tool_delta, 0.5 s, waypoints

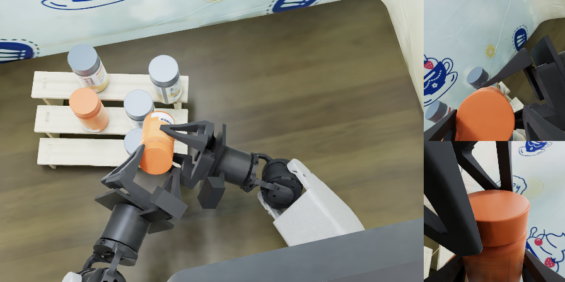R -80 807 241, -93 -25 25, 36 -71 61, 50. L -83 774 198, 32 27 91, 72 55 -42, 63. Camera 1065, 0 96 29, 100 0 0

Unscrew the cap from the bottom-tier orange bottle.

R504497465513479445486 L484533494502496532501
